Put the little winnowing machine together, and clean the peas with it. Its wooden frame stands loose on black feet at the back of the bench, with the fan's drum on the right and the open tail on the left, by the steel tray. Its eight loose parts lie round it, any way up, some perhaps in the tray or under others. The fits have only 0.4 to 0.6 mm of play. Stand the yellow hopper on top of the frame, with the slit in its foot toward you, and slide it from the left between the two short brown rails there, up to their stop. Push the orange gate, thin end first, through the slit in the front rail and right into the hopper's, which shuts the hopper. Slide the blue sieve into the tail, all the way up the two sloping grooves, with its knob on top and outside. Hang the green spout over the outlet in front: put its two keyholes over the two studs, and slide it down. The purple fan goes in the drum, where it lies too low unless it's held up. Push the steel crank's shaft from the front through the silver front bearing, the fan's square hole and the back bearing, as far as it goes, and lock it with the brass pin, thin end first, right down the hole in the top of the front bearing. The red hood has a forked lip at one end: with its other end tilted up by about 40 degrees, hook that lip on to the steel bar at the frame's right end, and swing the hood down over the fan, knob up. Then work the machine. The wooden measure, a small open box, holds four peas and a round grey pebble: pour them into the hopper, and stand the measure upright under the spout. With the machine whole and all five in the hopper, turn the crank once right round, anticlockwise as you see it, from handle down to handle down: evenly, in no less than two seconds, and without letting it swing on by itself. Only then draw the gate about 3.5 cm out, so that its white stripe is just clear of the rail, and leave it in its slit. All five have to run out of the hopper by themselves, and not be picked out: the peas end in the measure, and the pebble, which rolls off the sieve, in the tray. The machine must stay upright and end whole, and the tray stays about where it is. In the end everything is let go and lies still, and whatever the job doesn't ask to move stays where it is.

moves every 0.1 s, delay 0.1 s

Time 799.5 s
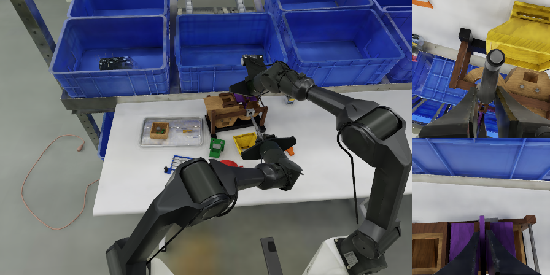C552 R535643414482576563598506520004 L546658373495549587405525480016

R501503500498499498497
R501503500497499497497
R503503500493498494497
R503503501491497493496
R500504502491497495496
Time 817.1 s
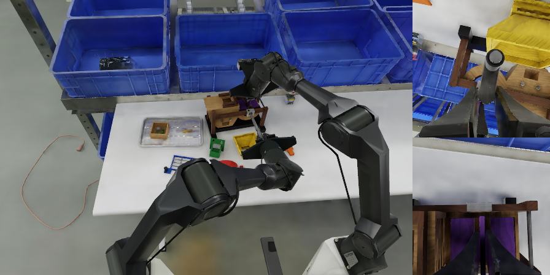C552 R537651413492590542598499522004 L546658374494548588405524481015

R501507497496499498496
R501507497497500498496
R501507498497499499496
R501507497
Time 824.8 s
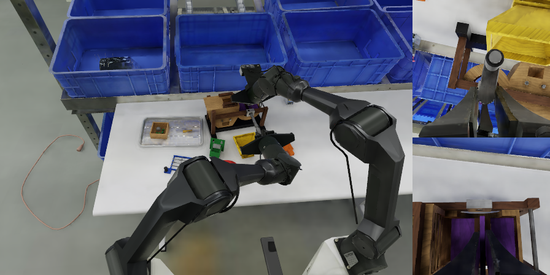C552 R538653412488584553598500522004 L546658378493548588404521482015

R498501500
R498501500
hold
R499501500
R498501500
R498501500
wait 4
R498502500 L499500500
R496502500500499502496 L498500500
R496502500
R497502500
R497502500
R498502500
R498502500
R497502500
R497502500
R497502500
R497502500
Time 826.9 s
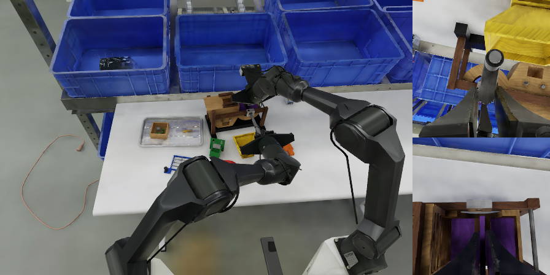C552 R538653412487584553597501522004 L546658378493548588404520481015

R498502500
R498502500
R497502500
R497502500
R496501500 L501498501501500499490
R496499500 L501497501
R496499500 L501498501
R496500500 L501498501
R496499500 L501498501
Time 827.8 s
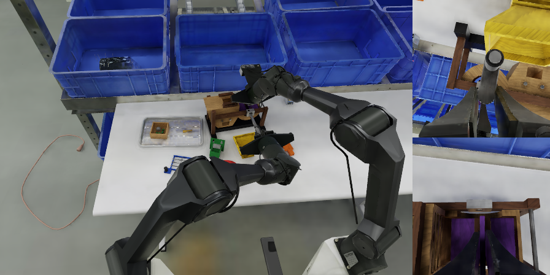C552 R538653412487584553597501522004 L546658378493548588404521481015

R496499500 L501498501
R496499500 L501498501
R496499500 L501498501
R496499500
R496499500
R496499500
R496499501
R496499500
R496499500
R496499500
R495498500 L501498500
R495497500 L501497501
R495497500 L501497501
R495497500 L501498500
R495497500
R495497500
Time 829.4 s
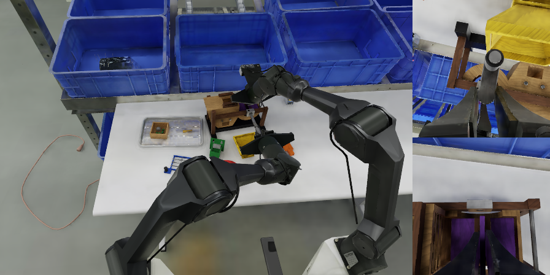C552 R538653412487584553597500523004 L546658378493548588404521481015

R495497500
R496497500
R496498499
R496498500
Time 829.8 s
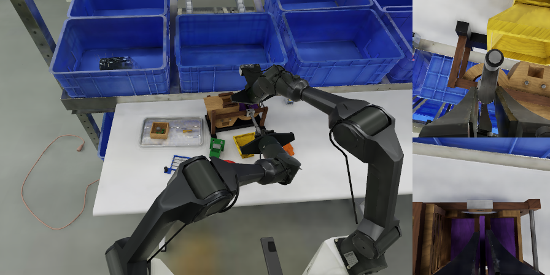C552 R538653412488584552597500523004 L546658378493548588404521481015

R496498500
R496498500
R497498500
R497498500
R497498500
R497498500
R497498500
R498498500
R498498500
R498499500
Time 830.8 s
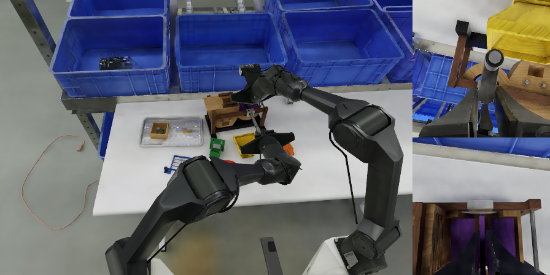C552 R537653412488584552597500523004 L546657378493547588404521481015

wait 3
L500501501
L501501502
L500501503
L500501503
L500501504
L500501505
L500501505
L499501506
L499501507
L499501508
L499501508
L499501508
L499501508
L499501508
L498501508
L498502508
L498501508
L498501507
L498501507
L498501507
L498502507
L498502507
L498501507
L495501504
L491501500
L491501499
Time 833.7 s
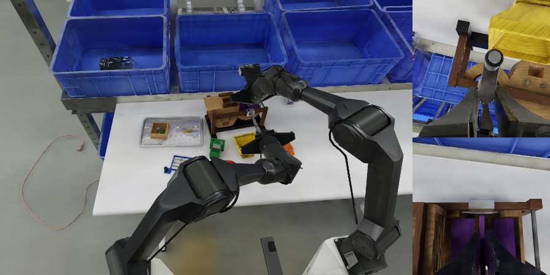C552 R537653412487584552597500523004 L546657378493548588404521481015

L493501499
L494501500
L494501501
L494501500
